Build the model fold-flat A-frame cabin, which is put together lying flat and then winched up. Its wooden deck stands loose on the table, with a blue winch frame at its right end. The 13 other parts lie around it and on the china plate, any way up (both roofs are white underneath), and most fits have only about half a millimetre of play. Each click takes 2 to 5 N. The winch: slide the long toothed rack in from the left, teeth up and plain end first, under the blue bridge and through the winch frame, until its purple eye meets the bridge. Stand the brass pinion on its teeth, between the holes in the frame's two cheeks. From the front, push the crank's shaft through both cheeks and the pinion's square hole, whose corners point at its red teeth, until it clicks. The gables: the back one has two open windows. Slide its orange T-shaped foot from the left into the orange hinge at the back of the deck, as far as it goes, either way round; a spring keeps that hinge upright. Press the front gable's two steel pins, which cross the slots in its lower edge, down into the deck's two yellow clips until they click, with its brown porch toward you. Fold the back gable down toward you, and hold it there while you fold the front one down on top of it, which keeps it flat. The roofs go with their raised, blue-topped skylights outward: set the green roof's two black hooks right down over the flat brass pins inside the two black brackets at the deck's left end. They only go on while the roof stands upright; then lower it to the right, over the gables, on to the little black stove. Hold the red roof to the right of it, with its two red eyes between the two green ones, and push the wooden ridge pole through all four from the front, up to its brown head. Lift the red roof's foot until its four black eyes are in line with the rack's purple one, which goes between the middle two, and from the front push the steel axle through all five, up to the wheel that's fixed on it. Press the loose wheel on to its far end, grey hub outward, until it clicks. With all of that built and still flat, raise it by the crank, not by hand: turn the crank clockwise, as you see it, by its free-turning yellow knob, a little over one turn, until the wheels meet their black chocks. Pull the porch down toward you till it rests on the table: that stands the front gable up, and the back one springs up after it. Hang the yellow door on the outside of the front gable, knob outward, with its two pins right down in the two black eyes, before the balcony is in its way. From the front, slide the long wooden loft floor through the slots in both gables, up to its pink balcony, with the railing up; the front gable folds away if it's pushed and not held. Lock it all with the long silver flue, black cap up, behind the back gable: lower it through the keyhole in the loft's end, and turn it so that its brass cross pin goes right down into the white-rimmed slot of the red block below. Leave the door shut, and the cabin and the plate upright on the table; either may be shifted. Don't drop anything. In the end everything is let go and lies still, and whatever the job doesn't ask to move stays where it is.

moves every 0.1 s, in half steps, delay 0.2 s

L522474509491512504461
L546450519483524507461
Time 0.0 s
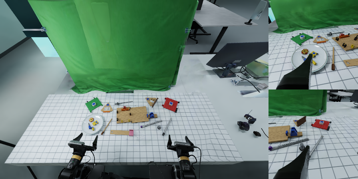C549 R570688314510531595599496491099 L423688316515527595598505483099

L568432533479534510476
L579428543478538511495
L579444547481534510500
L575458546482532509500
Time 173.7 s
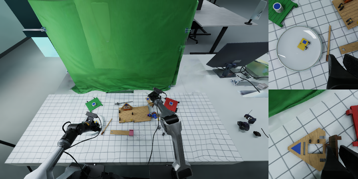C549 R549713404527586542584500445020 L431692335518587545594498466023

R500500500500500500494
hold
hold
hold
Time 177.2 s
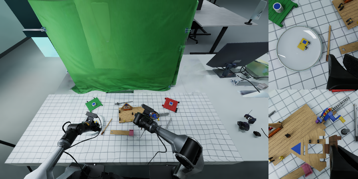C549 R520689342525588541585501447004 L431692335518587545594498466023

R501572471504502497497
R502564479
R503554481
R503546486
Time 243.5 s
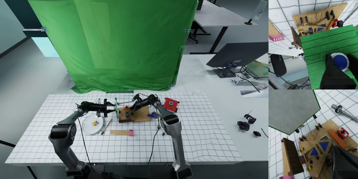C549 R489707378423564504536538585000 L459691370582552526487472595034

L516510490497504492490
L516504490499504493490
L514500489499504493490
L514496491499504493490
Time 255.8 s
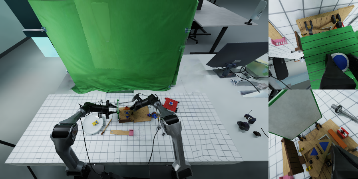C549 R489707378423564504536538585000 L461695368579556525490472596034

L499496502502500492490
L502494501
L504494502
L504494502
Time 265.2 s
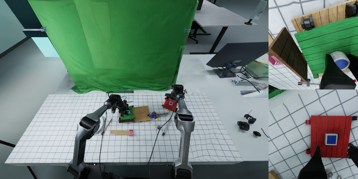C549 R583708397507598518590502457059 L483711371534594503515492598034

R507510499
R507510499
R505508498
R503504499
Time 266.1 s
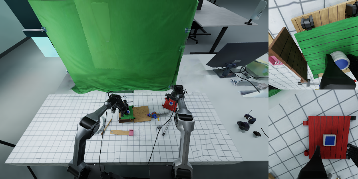C549 R584709397508598517589500455059 L483711371534594503515492599034

L500500500502502501507
hold
hold
hold
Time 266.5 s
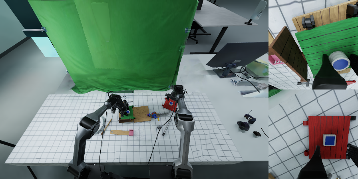C549 R584709397508598517589500455059 L483711371534594503514492599046

hold
hold
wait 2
L493486501
L486470502
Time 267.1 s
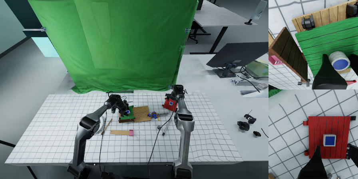C549 R584709397508598517589500455059 L483711371534594503515492599046

L482458500
L482448500
L488458501
L494472499
L498484499
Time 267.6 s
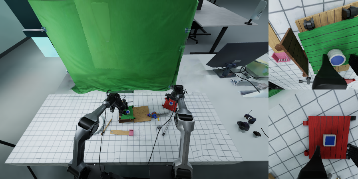C549 R584709397508598517589500455059 L481707371534594502515492599046

L498488499
L498488499
L498488499
L498490499
L499492502
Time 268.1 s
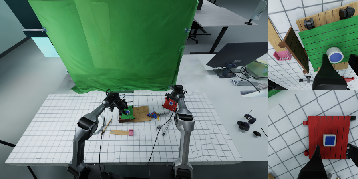C549 R584709397508598517589500455059 L480705371534594502515492598046

L499496502
hold
hold
hold
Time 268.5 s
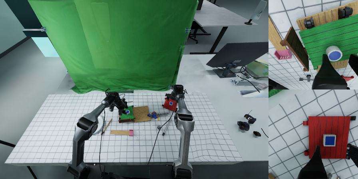C549 R584709397508598517589500455059 L480704371534594503515492598046

R501518503500500500495
R502534505500502500495
R503542506502502501495
R503536506502500501495
R503530506502500501495
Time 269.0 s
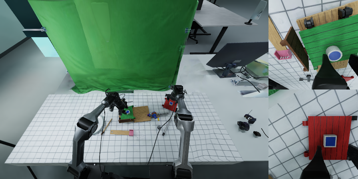C549 R584711397508598516589500455054 L480704371534594503515492598046

R503526506502500501495
R503524506
R504522505
R504522505
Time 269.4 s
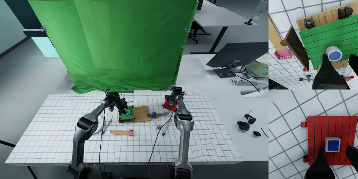C549 R584716398508598516589500455047 L480704371534594503515492598046

R504522505
R504522505
R503518504
R504512502
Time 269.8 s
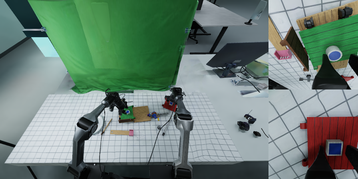C549 R584719398508598516589500455047 L480704371534594503515492598046

R502508501
R504506502
R502506501
R504504502
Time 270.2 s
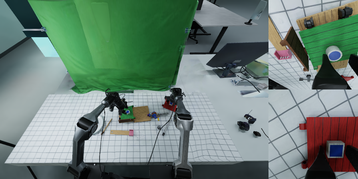C549 R585720399508598516589500455047 L480704371534594503515492598046

R502504501
hold
hold
hold
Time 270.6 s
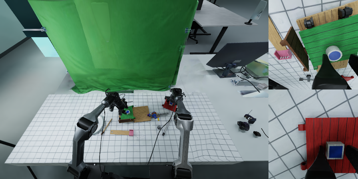C549 R585720399508598516589501454047 L480704371534594503515492598046

hold
hold
R499500502500500500460
R500498500500500500460
R500498500500500500469
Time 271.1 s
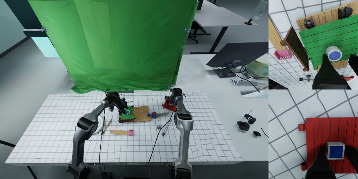C549 R585721399507598517589501454039 L480704371534594503515492598046

R500500500500500500471
R500500500500500500471
R499498502500500500471
hold
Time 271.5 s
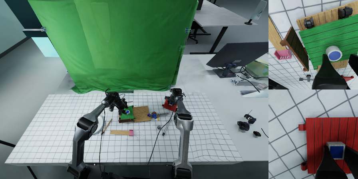C549 R585721399507598517589501454030 L480704371534594503515492598046

hold
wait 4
R496476498 L487504495505512503514
R495454497 L475506492512526508514
R470442498502492501490 L466508487515538510506
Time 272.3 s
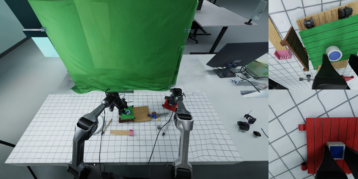C549 R585721399507598517589501454030 L480704371534594503516492598050

R445438497502488501490 L463510485517542511500
R451450499504488500490 L475508492512530506500
R435458500504484500490 L479508493511526506500
R426464495504482502490 L479508493510526507500
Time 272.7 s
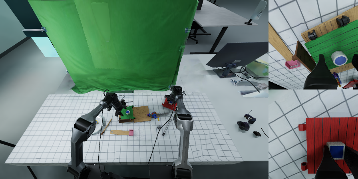C549 R582714398507598516590501456030 L475705368530595502534487593059

R422468489502480501490 L477508493510530507500
R416470484499480502490 L476508490510532507500
R413472482500478500490 L474508489510532507500
R415472481500480500490 L474508489510530507500
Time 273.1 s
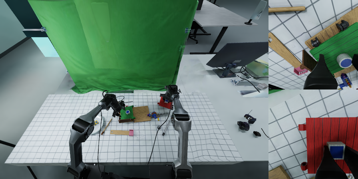C549 R570709398504598519593503464030 L471705367527596502548485587059

R414474478501478503490 L474508489510530507500
R414474476501478503490 L474508489510532507500
R418476476501480503490 L476506490510530507500
R418478471502480501490 L474506489510532507500
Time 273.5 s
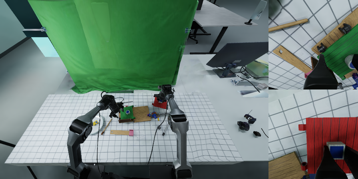C549 R556705396501598519597503475030 L467706364524597501562484577059

R417478469502478501490 L475508487510532507500
R420480468502478501490 L475508487510532507500
R420480468504478502490 L475508487508532506500
R419482465504478502490 L475508487508532506500
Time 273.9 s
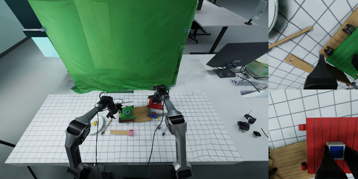C549 R543703391499598518599504485030 L463707362521598501575484564059

R421484466503478504490 L475508487507530508500
R420486463503478504490 L476510485507532508500
R420488459503476504490 L476510485507532508500
R423490458504478502490 L478508486506532505500
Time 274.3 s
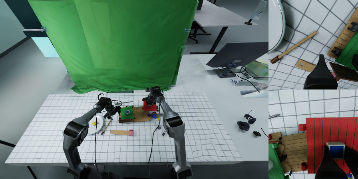C549 R531701385496598517600505496030 L459708359517599501585485550059

R425496454504478502490 L472508484505536507500
R425500453503478504490 L470510480507540508500
R449500467503484504490 L478508486506530505500
R471512483504490502490 L477510484505532507500
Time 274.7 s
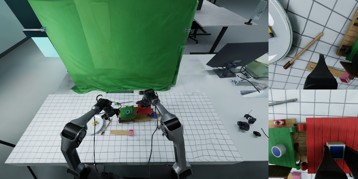C549 R518701378493599516600506507030 L455708356514599500593487534059

R483524494504494502490 L473510482505538507500
R494518499 L467512476504546509500
R496508500 L465512475504548509500
R496502500 L466512474504548509500
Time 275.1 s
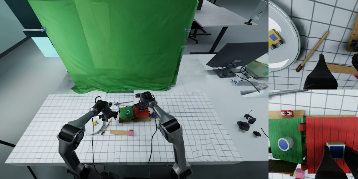C549 R513703374491598515599507512030 L450709353510599499598490515060

R496500500 L467512472504548509500
R496498500 L469510473503544508500
R496498500 L473510477503540506500
L478508482502534505500
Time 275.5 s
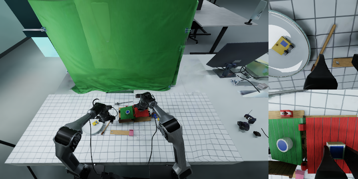C549 R513704374491598515599507512030 L445711348505600498599495489060

L486508488503522504500
L488506492503518504500
L489506490501516503500
L488508489501518503500
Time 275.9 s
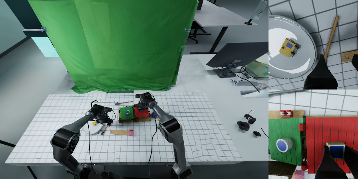C549 R513705374491598516599507513030 L441711345502600498596497473060

L488508489501520503500
L488508489501520503500
L491506491502516501500
L496506495502510501500
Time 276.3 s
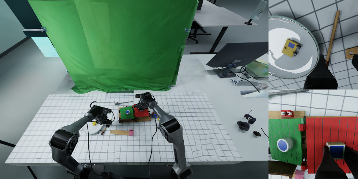C549 R513704374490598516599507513030 L439712343501600498593499464060

L498504499
L500504500
L500504500
L500504500
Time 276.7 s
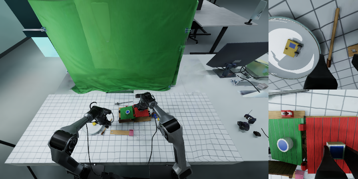C549 R513704374490598516599507513030 L438712342500600498592499460060

hold
hold
hold
hold
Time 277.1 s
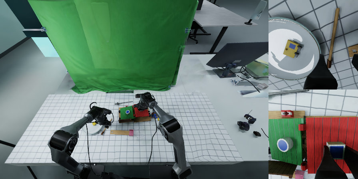C549 R513704374490598516599507513030 L438712342500600498591499459060

hold
R502504501
R504508502501500498490
R504510502
R504512502
R504512502
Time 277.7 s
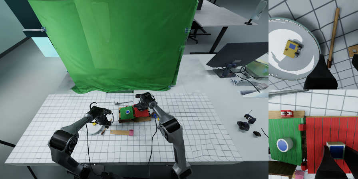C549 R513705374490598516599507513030 L438712342500600498591499459060

R504512502
R504510502
R504510502
R504510502
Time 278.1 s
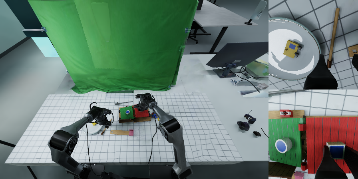C549 R513706374490598517599508513030 L438712342500600498591499459060

R504508502
R502508501
R504508502
R504508502
